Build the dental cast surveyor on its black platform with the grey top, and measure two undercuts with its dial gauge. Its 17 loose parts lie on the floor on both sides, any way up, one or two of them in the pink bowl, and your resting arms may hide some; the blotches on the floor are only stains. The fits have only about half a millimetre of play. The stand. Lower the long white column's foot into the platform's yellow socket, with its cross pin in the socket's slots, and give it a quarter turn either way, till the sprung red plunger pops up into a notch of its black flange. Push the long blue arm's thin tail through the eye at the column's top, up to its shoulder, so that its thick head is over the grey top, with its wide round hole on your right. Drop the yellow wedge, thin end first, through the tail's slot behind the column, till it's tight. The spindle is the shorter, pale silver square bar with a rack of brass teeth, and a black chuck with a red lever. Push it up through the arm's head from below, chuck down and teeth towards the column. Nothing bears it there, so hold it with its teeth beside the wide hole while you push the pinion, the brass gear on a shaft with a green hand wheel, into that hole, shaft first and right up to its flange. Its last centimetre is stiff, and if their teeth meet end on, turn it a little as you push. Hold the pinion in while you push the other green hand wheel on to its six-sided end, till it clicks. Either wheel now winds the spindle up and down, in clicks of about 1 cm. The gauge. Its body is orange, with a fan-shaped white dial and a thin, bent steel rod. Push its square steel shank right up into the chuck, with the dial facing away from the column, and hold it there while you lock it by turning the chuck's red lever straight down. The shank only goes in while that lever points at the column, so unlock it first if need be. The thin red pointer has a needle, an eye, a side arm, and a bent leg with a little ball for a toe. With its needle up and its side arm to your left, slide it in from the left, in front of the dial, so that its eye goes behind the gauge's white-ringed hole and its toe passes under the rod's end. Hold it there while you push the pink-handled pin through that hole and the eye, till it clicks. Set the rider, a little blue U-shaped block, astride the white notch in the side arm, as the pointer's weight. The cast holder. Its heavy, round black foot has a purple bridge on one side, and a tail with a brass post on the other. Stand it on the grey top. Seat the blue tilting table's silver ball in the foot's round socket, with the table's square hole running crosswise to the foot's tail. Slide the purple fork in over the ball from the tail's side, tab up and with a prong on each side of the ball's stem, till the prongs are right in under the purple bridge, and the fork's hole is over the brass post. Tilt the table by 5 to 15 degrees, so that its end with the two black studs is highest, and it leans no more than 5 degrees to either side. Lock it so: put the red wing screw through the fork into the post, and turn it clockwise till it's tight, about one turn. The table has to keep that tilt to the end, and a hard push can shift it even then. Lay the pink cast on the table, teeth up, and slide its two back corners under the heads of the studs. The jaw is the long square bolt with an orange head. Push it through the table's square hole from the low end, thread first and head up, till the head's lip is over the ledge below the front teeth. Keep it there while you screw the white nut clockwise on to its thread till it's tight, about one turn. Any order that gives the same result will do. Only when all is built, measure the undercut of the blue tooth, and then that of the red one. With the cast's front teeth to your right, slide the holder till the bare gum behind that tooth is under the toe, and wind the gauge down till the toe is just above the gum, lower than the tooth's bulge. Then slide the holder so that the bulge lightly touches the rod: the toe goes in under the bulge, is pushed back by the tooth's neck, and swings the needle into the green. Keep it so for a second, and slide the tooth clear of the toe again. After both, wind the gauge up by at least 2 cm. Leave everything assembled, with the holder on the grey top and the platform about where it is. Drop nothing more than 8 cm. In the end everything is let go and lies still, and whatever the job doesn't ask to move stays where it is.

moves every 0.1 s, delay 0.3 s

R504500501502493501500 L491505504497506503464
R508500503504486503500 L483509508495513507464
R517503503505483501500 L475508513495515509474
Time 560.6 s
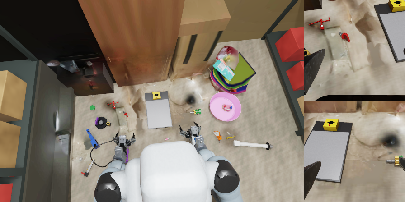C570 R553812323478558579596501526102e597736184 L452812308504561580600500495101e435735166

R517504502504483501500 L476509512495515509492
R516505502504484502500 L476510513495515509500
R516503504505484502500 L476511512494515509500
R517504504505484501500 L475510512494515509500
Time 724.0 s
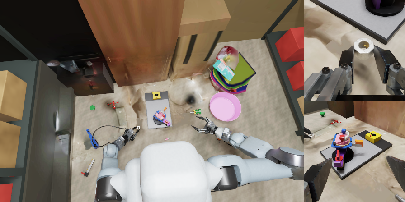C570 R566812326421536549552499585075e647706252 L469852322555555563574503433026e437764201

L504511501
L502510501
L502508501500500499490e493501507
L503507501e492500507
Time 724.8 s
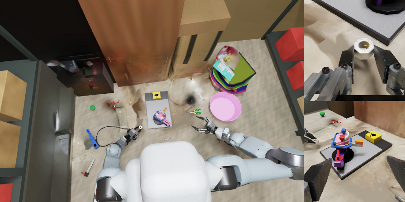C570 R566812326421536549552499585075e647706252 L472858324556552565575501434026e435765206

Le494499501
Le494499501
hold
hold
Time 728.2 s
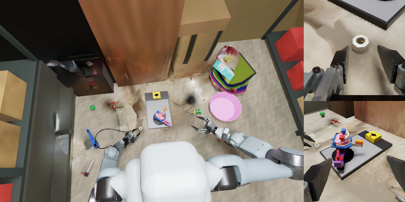C570 R566812326421536549552499585075e647706252 L467861318557553563573503432039e428763207

L505492507500515512500
L504493505500516512500
L504494505500516512500
L504494506500515511500
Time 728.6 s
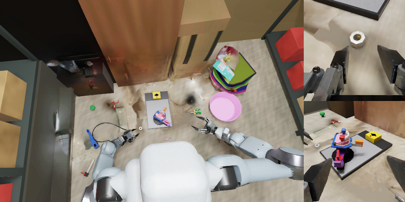C570 R566812326421536549552499585075e647706252 L466859316558564550556513418039e420760208

L505494505500515511500
L503494505499516512500
L504494505499516512500
L504494506500515512500
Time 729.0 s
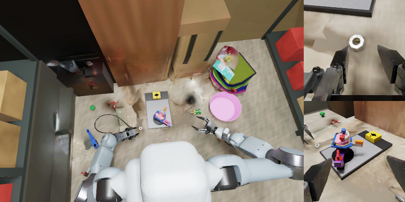C570 R566812326421536549552499585075e647706252 L467858318555575537534520408039e414759215

L504495504500515512500
L504494504499516512500
L503494505499516512500
L503494506500515512500
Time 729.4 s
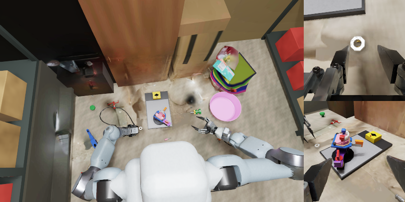C570 R566812326421536549552499585075e647706252 L468856319547585524508522403039e410758224

L503495505500515512500
L504495504499515512500
L505495505499515512500
L505495505499515512500
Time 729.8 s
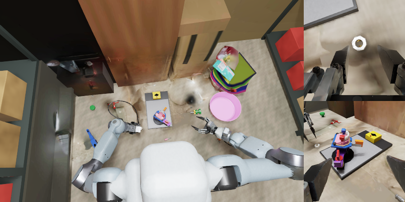C570 R566812326421536549552499585075e647706252 L468855320535593513482520404039e409758234

L504495505499515512500
L504495505499516511500
L503496504499516512500e503495531
L501496504499515513500e503494532
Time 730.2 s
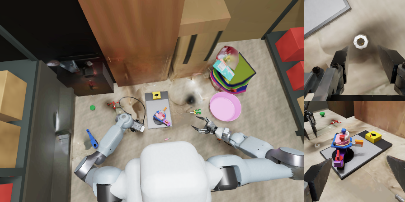C570 R566812326421536549552499585075e647706252 L469853322520598505459513410039e410758245

L501496504499515513500
L501498502500509507500
L501500500500503502500
L497501499
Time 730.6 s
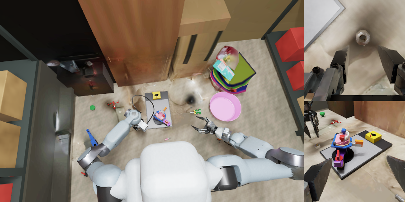C570 R566812326421536549552499585075e647706252 L470851323503600502438503421039e413757256

hold
hold
hold
L497512499500500499506
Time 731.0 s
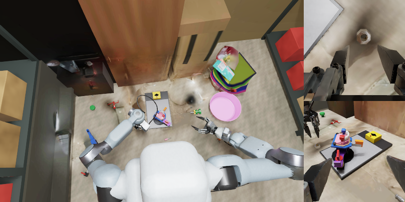C570 R566812326421536549552499585075e647706252 L471851324499600502434501425039e414757259

L496522499500499499506
L496525496499499499505
L499517495
L499513497e498497504
L501512498e499497506
L498511500
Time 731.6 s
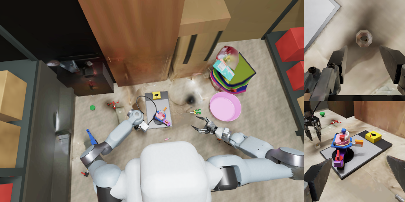C570 R566812326421536549552499585075e647706252 L470858324500600502435502424045e415758259

L499509500
L501508500
L501508500
L500506500
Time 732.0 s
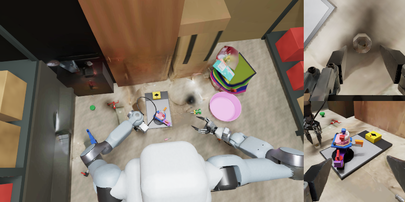C570 R566812326421536549552499585075e647706252 L469862323500600501435501424045e415757260

L500505500
L501504500
L501503500
L501503500e498497504
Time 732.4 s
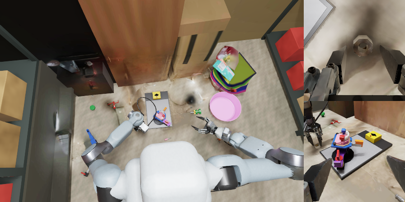C570 R566812326421536549552499585075e647706252 L469865323500600501435501424045e416758260

L501502500e497497504
hold
hold
hold
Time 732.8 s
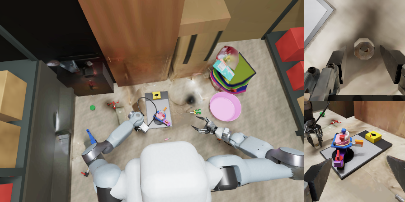C570 R566812326421536549552499585075e647706252 L470866323501600501434501425045e416758261

hold
L500500500501499500466
L500500500501500500466
L501500498500500500476
L501501498499500500487
